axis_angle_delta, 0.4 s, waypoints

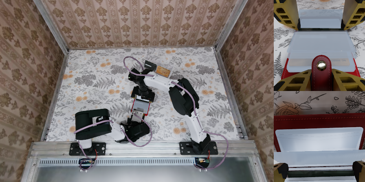R 297 -8 27, -3 4 -100, -26 -97 -4, 84. L 199 18 18, 88 -20 -42, -24 -97 -4, 21. Camera -166 -1 954, 49 3 -87, 0 -100 -3

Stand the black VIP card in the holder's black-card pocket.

right position: 1.0 0.0 0.3; rotation: -0.53 -0.80 0.27 1.9; gripper: 7.8
left gripper: 0.0
